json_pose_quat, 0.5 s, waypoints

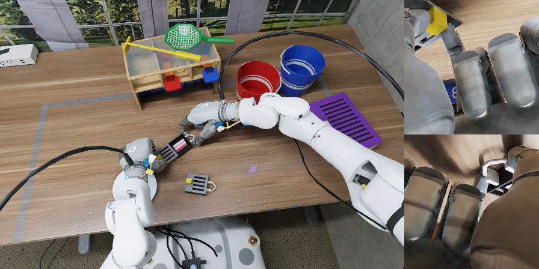R 547 -15 9, -16 26 -95, -85 -53 0, 27, tips -57 -143 233, -53 -179 234, -23 -143 136, -2 -144 133, 17 -150 125. L 483 92 33, 9 -15 -98, 85 53 0, 12, tips -74 152 216, -74 172 217, -45 148 126, -24 151 123, -4 157 116. Camera 158 3 772, 46 -6 -89, -15 -99 -1
{"right": {"position": [0.547, -0.015, 0.009], "rotation": [0.076, -0.863, 0.480, 0.137], "gripper": 0.027, "thumb": [-0.057, -0.143, 0.233], "index": [-0.053, -0.179, 0.234], "middle": [-0.023, -0.143, 0.136], "ring": [-0.002, -0.144, 0.133], "little": [0.017, -0.150, 0.125]}, "left": {"position": [0.483, 0.092, 0.033], "rotation": [0.076, 0.482, 0.872, -0.044], "gripper": 0.012, "thumb": [-0.074, 0.152, 0.216], "index": [-0.074, 0.172, 0.217], "middle": [-0.045, 0.148, 0.126], "ring": [-0.024, 0.151, 0.123], "little": [-0.004, 0.157, 0.116]}}

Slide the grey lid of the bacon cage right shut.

{"right": {"position": [0.548, -0.015, 0.009], "gripper": 0.000}, "left": {"position": [0.499, 0.068, 0.033], "rotation": [0.075, 0.482, 0.872, -0.043], "gripper": 0.000}}
